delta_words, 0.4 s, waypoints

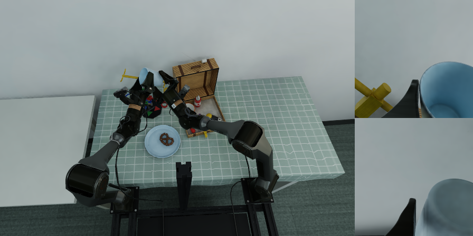R -100 663 564, -59 -24 77, -55 81 -17, 75. L -146 630 548, 23 -22 95, 65 -70 -32, 74. Camera 981, -2 87 50, 100 2 0

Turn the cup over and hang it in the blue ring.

R right 8 down 3 near 9 tipaway 0 open 3 L up 1 tipaway 0 close 40
